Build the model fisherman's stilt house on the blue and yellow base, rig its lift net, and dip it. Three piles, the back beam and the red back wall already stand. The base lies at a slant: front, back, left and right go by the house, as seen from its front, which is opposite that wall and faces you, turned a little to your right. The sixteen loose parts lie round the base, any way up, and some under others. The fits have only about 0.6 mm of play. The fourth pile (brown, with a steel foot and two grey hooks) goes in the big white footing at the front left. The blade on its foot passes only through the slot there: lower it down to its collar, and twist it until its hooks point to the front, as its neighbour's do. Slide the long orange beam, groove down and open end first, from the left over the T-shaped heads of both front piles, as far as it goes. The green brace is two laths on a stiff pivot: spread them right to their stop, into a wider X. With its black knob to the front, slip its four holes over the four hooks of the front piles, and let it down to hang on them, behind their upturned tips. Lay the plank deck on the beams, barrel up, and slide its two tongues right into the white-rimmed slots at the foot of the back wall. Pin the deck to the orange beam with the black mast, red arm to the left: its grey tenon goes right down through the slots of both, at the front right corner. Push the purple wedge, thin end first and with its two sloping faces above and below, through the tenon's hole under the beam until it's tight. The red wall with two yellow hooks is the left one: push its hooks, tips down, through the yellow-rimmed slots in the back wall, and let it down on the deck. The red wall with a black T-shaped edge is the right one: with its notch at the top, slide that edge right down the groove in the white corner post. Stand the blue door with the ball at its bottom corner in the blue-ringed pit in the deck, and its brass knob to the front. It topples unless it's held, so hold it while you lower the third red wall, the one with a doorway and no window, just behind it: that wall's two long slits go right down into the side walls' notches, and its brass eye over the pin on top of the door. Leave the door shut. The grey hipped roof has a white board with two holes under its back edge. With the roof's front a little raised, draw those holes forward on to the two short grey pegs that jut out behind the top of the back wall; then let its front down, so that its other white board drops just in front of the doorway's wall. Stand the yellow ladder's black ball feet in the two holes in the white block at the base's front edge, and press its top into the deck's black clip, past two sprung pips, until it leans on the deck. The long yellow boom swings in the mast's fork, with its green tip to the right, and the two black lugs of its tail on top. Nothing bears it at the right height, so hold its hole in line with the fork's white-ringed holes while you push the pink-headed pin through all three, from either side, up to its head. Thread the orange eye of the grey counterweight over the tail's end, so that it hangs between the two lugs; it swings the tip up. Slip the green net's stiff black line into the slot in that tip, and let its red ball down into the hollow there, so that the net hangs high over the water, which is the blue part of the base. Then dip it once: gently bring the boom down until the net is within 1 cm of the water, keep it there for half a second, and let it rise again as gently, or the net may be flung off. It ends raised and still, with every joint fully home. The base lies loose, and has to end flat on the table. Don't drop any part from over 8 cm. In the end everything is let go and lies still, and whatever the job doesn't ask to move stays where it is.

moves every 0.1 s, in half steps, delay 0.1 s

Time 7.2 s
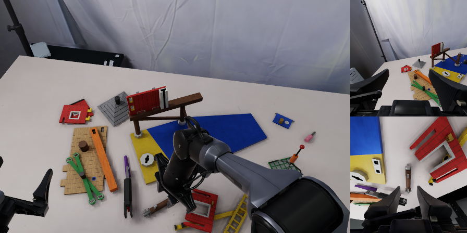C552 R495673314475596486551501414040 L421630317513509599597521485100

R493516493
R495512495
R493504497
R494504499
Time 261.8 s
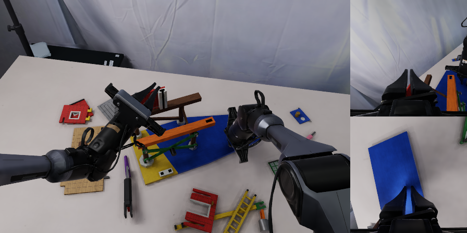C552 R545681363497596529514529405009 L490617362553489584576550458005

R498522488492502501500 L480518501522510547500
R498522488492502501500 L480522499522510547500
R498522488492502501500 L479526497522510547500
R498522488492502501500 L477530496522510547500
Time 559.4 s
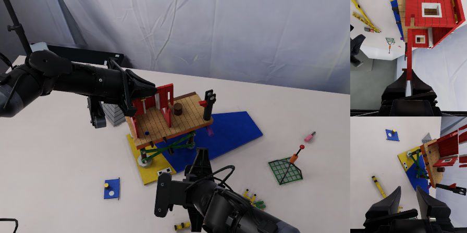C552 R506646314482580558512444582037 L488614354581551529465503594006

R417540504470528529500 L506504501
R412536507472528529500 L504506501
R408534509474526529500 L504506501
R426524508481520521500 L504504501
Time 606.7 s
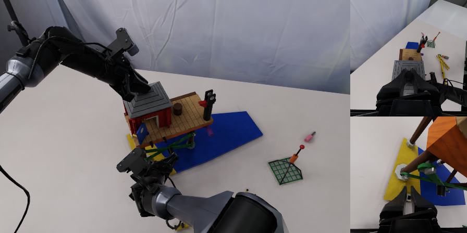C552 R486680340501576566573454551008 L484622366568570521538491408016

R506512497 L504500489
R506512497 L503500493
R506512497
R506512497
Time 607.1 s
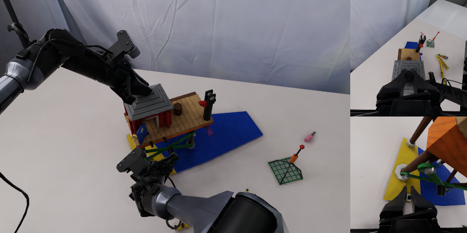C552 R486680340501576566573454551008 L485622364568570521538491408016

R506512497
R506512497
R506512497
R506512497
R506512497
R506512497
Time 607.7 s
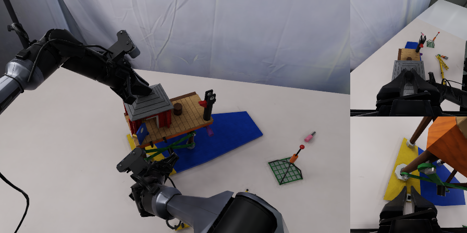C552 R486680340501576566573454551008 L485622364568570522539491408016

R506512497
R506512497
R506512497
R506512497 L501502496502500502490
R506512497 L505502491504500501490
R506512497 L505502491505500503490
R506512497 L503502491504502501490
R506512497 L503502491505502503490
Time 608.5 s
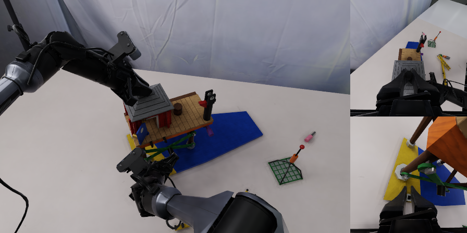C552 R486680340501576566573454551008 L485623364567570524540493408016

R506512497 L503504491507502503490
R506512497 L505504491507502503490
R506512497 L505504491507504503490
R506512497 L505506491507504505490
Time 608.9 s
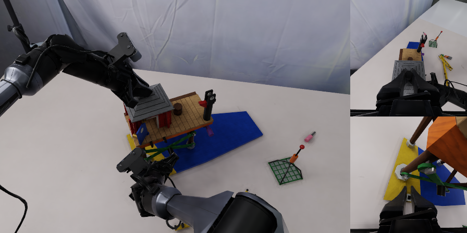C552 R486680340501576566573454551008 L485623364566570527541496409016

R506512497 L504506489507506505490
R506512497 L506508489509506507490
R506512497 L506508489509506507490
R506512497 L506508489507508507490
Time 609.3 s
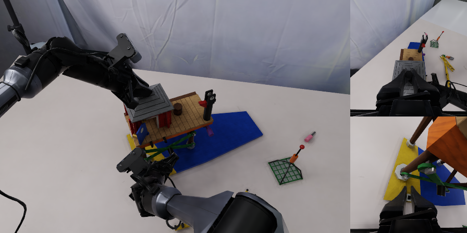C552 R486680340501576566573454551008 L485623364566569530543498410016

R506512497 L506508489505510507490
R506512497 L503506493503510506490
R506512497 L499506496503508504490
R506512497 L496504501501508504490
R506512497 L496504501501508504490
R506512497 L498504498501508504490
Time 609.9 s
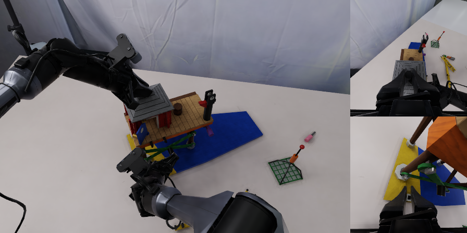C552 R486680340501576566573454551008 L485623364565569530543499410016

R506512497 L498504500501508504490
R506512497 L498504500503508504490
R506512497 L498504500503508504490
R506512497 L498504498503508504490
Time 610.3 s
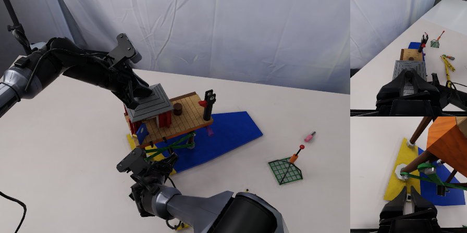C552 R486680340501576566573454551008 L485623364565570530543499410016

R506512497 L500504498503508504490
R506512497 L500504500503506504490
R506512497 L500502500502506502490
R506512497
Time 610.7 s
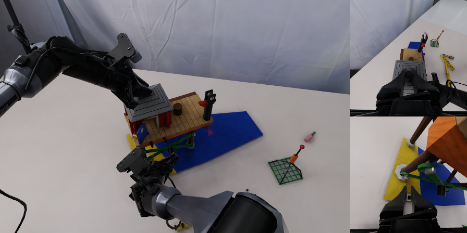C552 R486680340501576566573454551008 L485623364565570529541499409016

R506512497
R506512497
R506512497
R506512497
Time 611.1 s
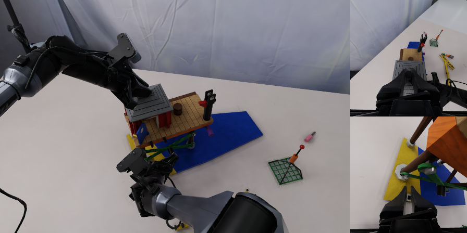C552 R486680340501576566573454551008 L485623364566570528540499408016

R506512497
R506512497 L500502500498498500490
R506512499 L500502500496496501490
R506512497 L500500502494494499490
R506512497 L500498502491492497490
R506512497 L500498502489492498490
R506512497 L500498502489490496490
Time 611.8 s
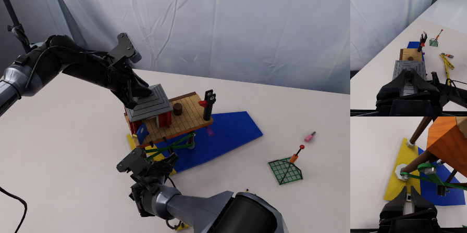C552 R486680340501576566573454551008 L485623364566570527540499408016

R506512497 L506498497491490497490
R506512497 L509498494495490497490
R506512497 L509498494497490496490
R506512497 L509500492498490498490
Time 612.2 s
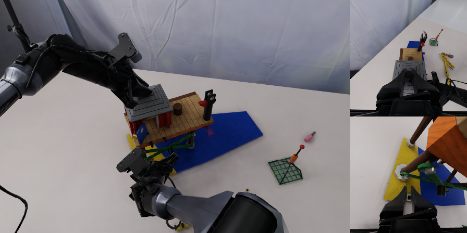C552 R486680340501576566573454551008 L485623364565571527540499408016

R506512497 L511502492500492498490
R506512497 L511502492502492498490
R506512499 L511502490502492500490
R506512497 L511504490504494499490
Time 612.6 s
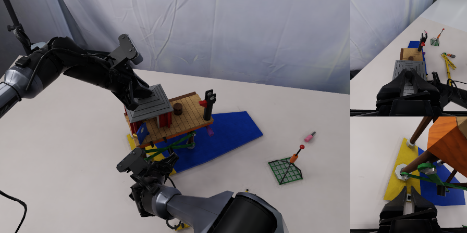C552 R486680340501576566573454551008 L485623363564571530541502409016

R506512497 L509502492500494498490
R506512497 L509500492497494496490
R506512497 L509500492497494496490
R506512497 L509500494497494496490
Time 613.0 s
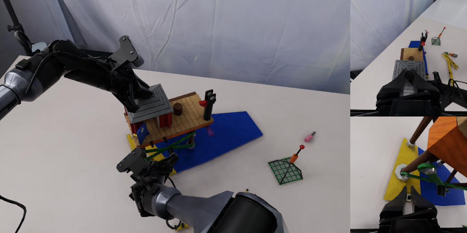C552 R486680340501576566573454551008 L485623363563571532541504409016

R506512497 L509500494497494496490
R506512497 L509500494495496497490
R506512497 L507500495495496497490
R506512497 L507500495
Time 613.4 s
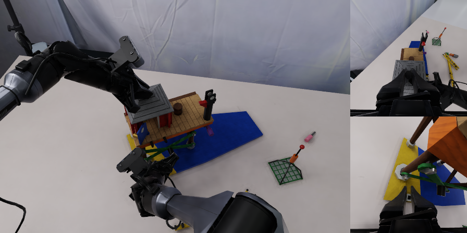C552 R486680340501576566573454551008 L485623363563570533542505409016

R506512497 L507500495
R506512497 L505500495
R506512497 L505500495
R506512497 L505502495
